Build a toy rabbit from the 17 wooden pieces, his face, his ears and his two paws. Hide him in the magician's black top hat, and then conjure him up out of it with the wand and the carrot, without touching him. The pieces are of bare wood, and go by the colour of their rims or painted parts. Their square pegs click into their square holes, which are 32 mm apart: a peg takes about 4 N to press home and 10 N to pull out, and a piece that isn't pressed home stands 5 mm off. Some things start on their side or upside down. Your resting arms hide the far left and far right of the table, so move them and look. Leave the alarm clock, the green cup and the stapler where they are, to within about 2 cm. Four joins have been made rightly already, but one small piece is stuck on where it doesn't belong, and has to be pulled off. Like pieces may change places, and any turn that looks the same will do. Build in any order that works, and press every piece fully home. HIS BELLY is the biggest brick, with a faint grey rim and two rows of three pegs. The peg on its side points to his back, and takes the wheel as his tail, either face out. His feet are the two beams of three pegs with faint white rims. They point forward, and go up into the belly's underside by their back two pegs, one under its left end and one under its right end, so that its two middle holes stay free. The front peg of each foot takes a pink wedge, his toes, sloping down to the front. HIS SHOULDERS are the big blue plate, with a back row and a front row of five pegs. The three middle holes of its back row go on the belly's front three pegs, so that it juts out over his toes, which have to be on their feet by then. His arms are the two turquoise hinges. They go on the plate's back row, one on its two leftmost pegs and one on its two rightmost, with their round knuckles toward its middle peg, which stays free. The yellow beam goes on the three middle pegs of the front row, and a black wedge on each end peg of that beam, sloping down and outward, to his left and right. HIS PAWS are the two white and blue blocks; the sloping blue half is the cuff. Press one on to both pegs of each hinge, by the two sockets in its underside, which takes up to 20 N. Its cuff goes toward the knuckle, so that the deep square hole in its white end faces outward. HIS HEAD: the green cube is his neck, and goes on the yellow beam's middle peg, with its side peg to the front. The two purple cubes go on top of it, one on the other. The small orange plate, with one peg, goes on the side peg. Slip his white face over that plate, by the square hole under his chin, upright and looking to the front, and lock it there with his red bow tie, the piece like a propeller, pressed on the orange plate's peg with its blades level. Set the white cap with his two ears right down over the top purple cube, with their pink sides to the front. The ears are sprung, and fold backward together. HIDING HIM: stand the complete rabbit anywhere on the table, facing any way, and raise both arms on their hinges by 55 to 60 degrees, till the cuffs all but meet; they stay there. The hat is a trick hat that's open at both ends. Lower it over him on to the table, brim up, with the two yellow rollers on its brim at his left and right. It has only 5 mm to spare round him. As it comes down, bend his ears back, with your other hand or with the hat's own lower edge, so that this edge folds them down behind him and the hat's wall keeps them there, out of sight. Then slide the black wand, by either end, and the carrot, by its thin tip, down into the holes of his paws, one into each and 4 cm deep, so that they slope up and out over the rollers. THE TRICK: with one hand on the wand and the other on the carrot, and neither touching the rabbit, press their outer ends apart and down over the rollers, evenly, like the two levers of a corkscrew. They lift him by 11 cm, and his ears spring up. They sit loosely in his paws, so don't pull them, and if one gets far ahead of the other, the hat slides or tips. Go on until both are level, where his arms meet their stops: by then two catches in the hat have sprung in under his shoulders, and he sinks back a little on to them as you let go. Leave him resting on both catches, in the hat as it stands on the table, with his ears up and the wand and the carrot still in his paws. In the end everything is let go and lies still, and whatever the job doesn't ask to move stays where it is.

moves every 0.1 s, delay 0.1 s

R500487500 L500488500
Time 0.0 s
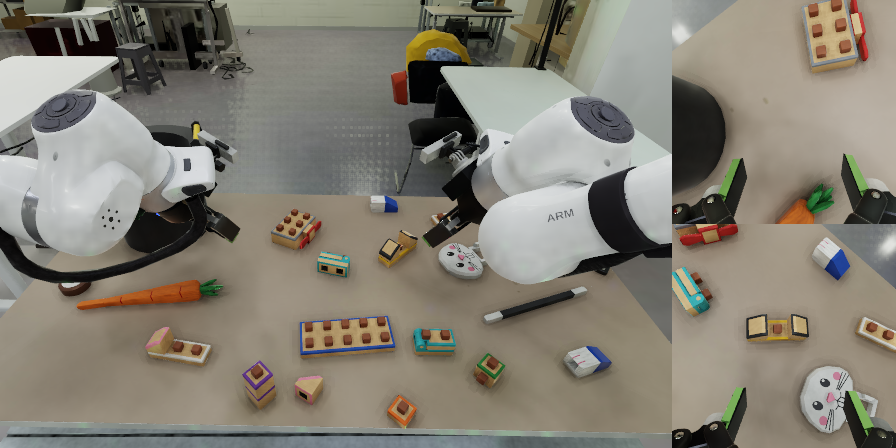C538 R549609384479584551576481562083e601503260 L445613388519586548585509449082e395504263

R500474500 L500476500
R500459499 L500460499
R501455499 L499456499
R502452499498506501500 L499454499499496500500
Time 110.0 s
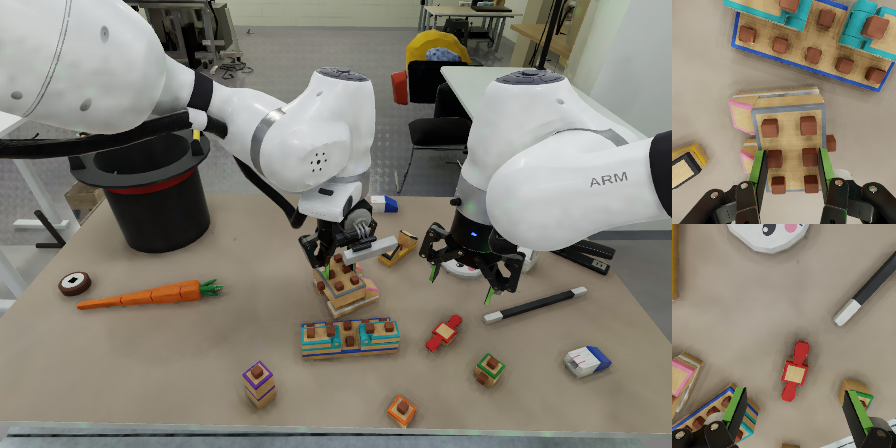C538 R552614353500600500586500448082e616504262 L501624370501600499411500455045e419513295

R512472507499487500500 L500502500
R511473507500490500500 L500502500
R513473503500490500500 L500502500
R515473500500487499500 L500503501
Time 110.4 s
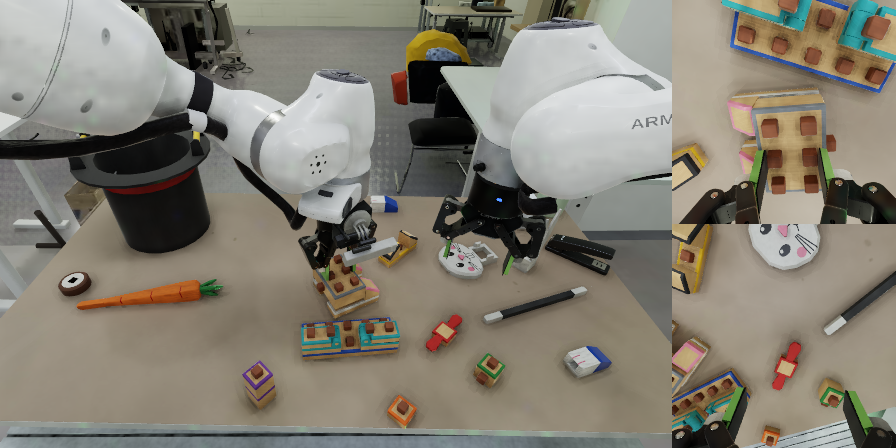C538 R556604356500600500593500464082e620505259 L500624370501600499411500455045e419513295

R514472500499489499500 L500502501
R516472497499489500500 L500502500
R516474494500487500500
R516475493500489500500 L500501500
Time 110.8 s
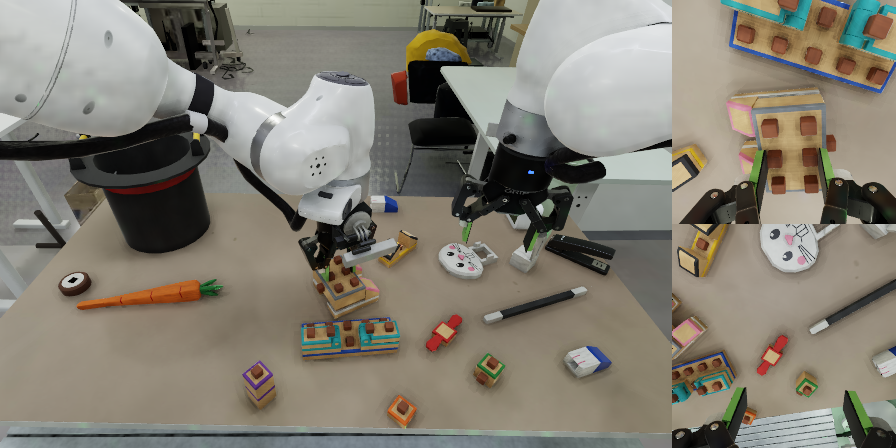C538 R562592355500600500598500482082e626507255 L500625370501600499411500455045e419513296

R514481483500489499500 L498506498499500501490
R510490478500488499500 L497510497
R509491476500489500500 L497511496498500501490
R507500483500492500500 L498511497
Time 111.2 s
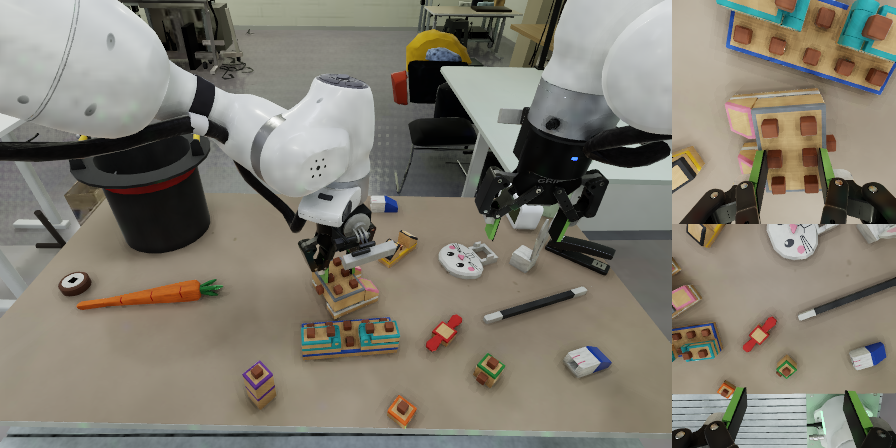C538 R566585346500600500600500498082e633510249 L500626370500600499411500455045e420513296

R503509489500494499500 L498512497
R500513491500495499500 L498512497
R501508493500496500500 L498511497
R502504494500497500500 L498511497
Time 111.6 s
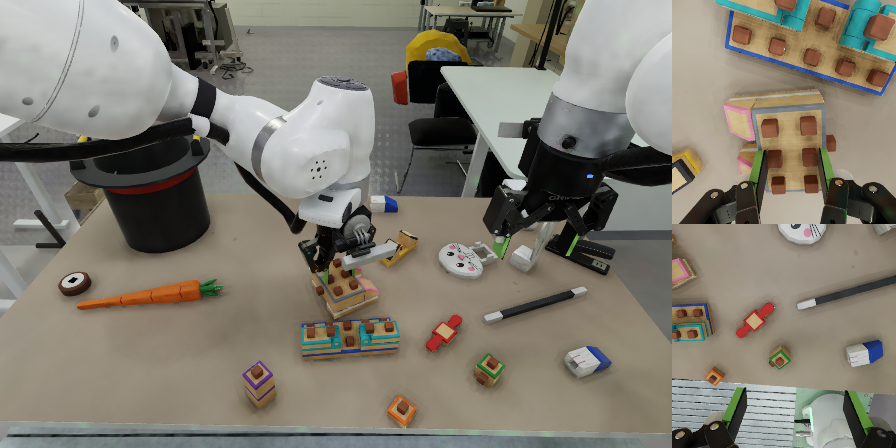C538 R567589342500600499600500505082e636512246 L500627370500600498411499455046e420513296

R502505495500497500500 L498509498
R501506495 L498510498
R501504497501498500500 L499510498
R501502499 L499511498
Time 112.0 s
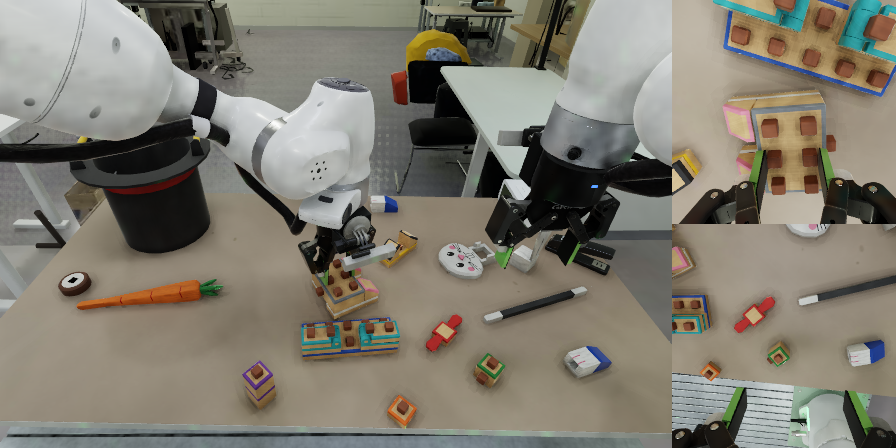C538 R567591340500600499600500509082e638513245 L500627369500600498411499455045e420513296

L499512499
L500512500
L501512501
L501512501
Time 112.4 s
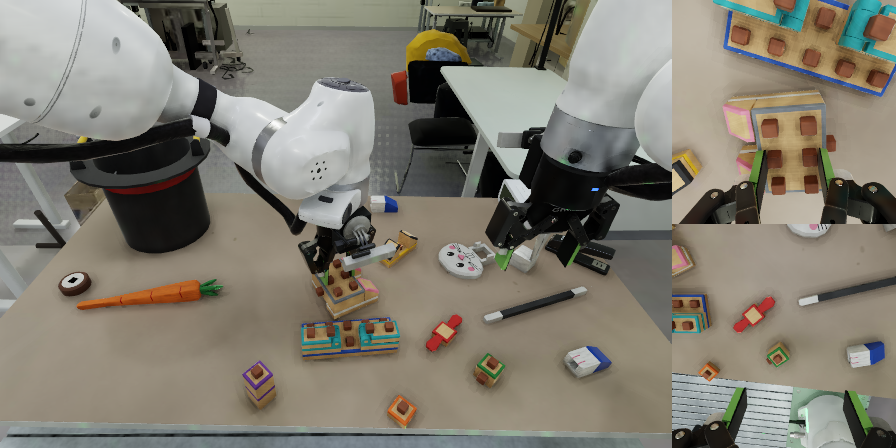C538 R567591341500600500600500509082e638514245 L500627369500600498411499455045e420513296

L501512501
L501512501
L501512501
L501512501
L501512501
L501512501
L501512501
L501512501
L501512501
L501512501
L501512501
L501512501
L500506501
L500500500
L500500500500500500514
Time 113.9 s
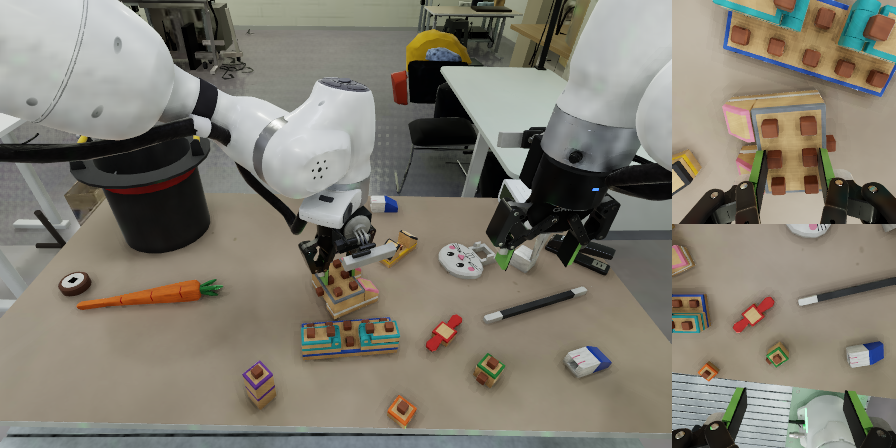C538 R567591341500600500600500509082e638514245 L500627369499600498411498455045e420513297

L500500500500500500509
L500500500500500500509
hold
hold
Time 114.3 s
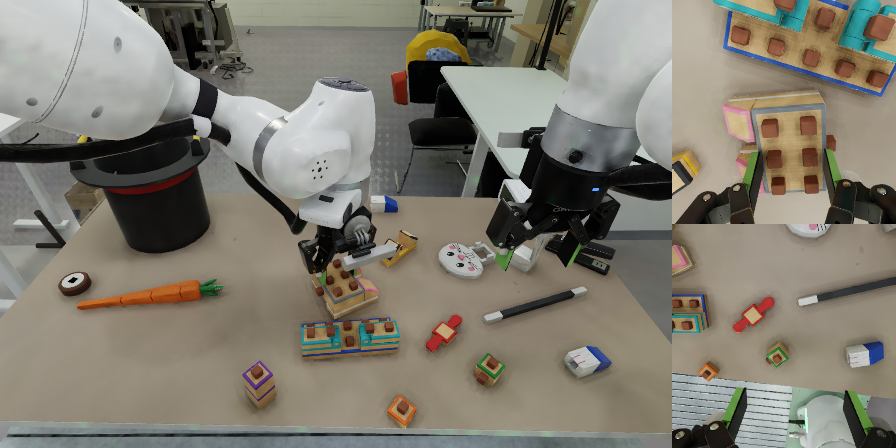C538 R567591341500600500600500509082e638514245 L500627369499600498411499455054e420513296

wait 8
R490494500 L499487500
R479487500 L498473501
R470490499 L484472500
R469497500 L471483499
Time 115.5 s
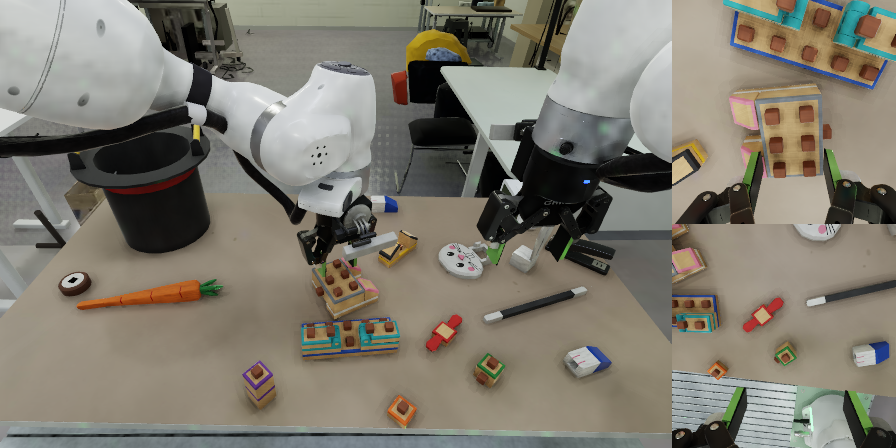C538 R560587340500600500600499509082e636512248 L498618370499600499411498454054e418511293

R471502501 L466494500
R470504501 L469490499
R470508500 L471485498
R468512501 L468485498501500499500
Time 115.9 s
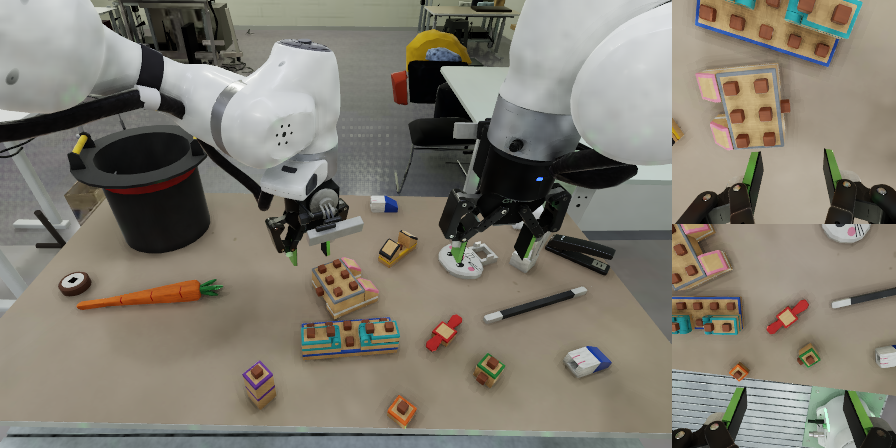C538 R548589341501600500600499509082e629508253 L484614370499600498411498454054e412508286

R481507501 L480492499
R481508501 L483490499
R477511500 L481484499
R468517500 L471475500501500499500
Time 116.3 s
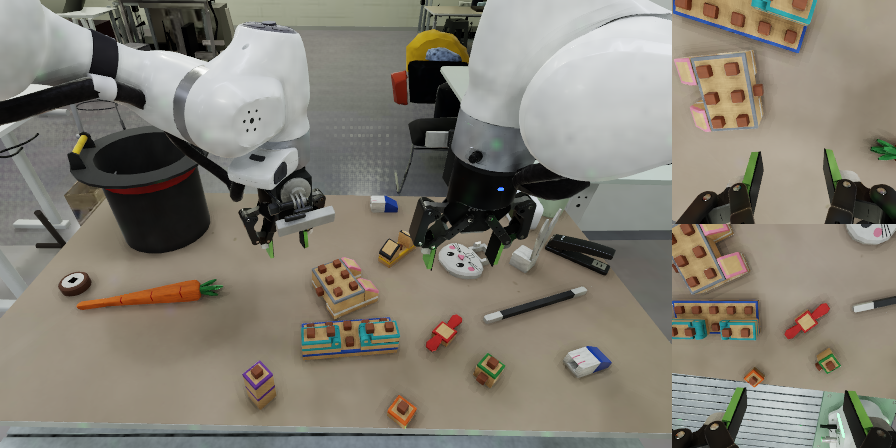C538 R539593341500600500600500509082e623506257 L475608371500600499411499454054e408506279

R480511501 L482484498
R484510501 L486487497
R481514500 L483484500500501499500
R473523500 L474472501
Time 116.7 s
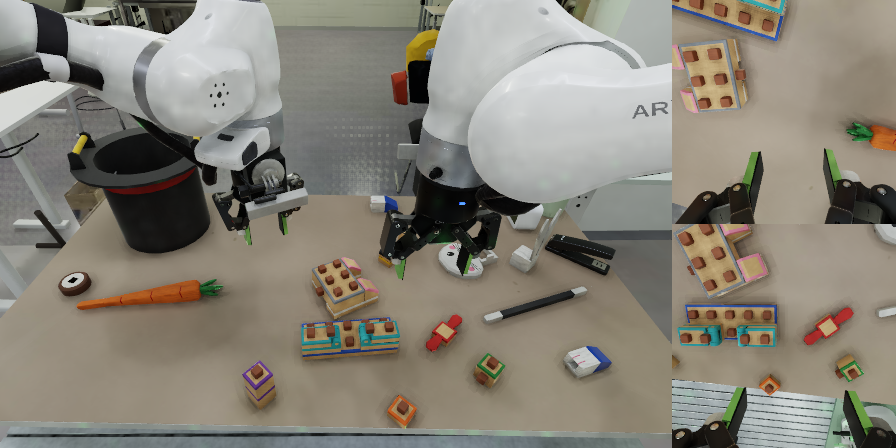C538 R530598341500600500600500509082e616504262 L467601371501600501411501455054e404504273

R482516501 L484481498
R488514501 L486489497501500500500
R487519500 L480488500
R481531500 L469478501502500499500
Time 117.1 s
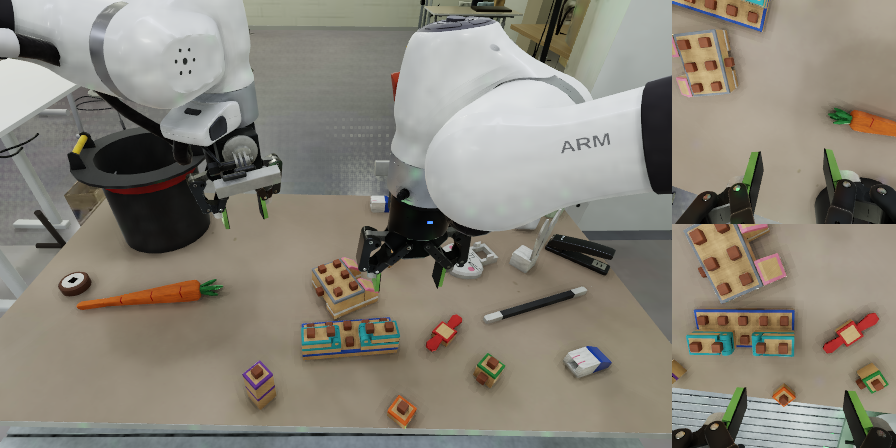C538 R524605341501600500600499509082e609503266 L459593371501600503411502454054e401504267

R487521501 L480485498
R492518501 L482495498
R494521500 L475498500
R491531500 L466492502501500499500
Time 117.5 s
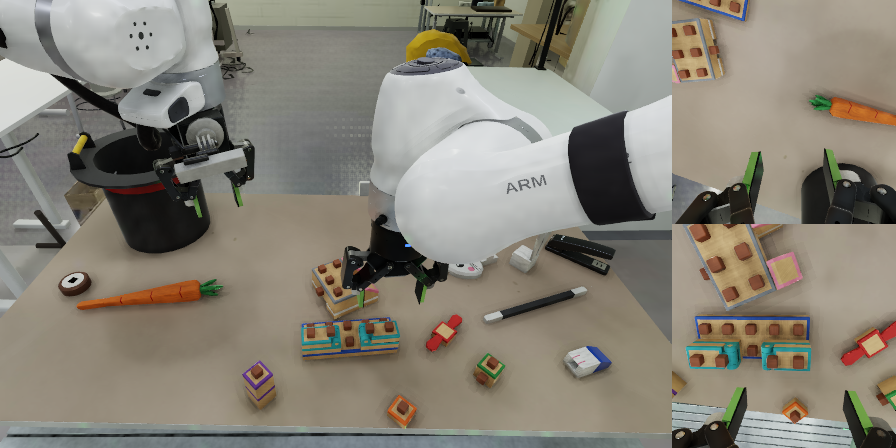C538 R520615341501600500600499509082e603503269 L449588372502600503411504454054e398504261

R493522500 L477493498
R497506500 L485500498
L485503500501500500500
L482501501
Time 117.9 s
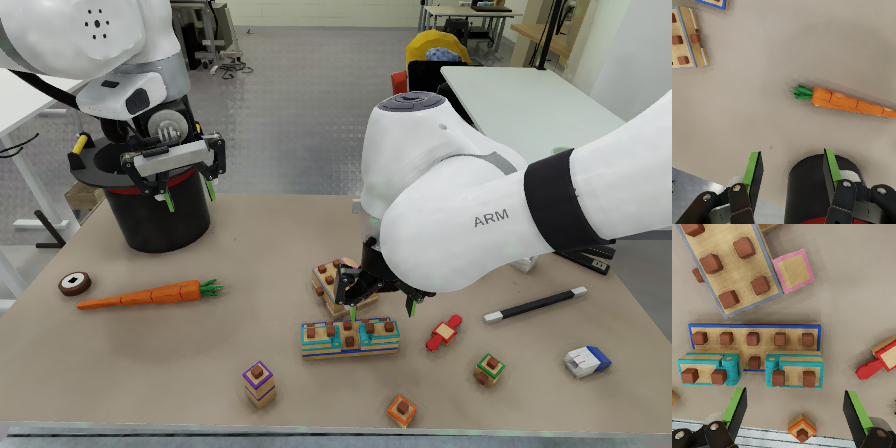C538 R518620341501600500600499509082e599503272 L440586372503600504411505454054e395504257

L486500499
L490500499
L491501500
L492500500
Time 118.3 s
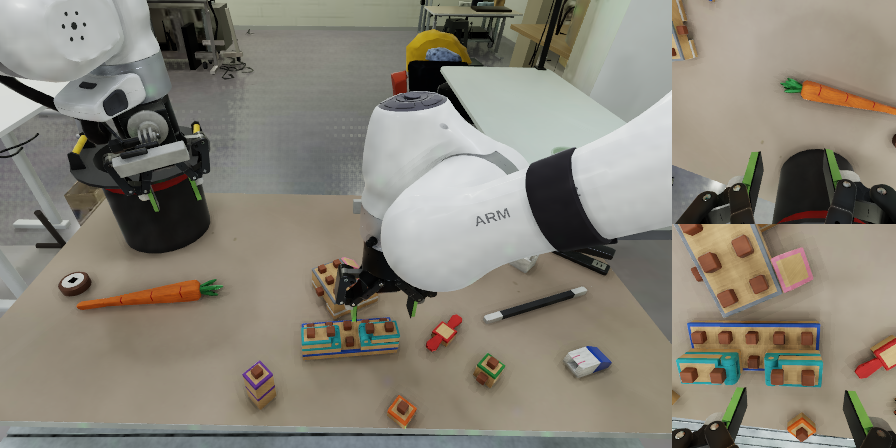C538 R518620341501600500600499509082e599503271 L435586372503600505411505454054e394504255

L492500499501501499500
L492501499
L492501499
L497501500
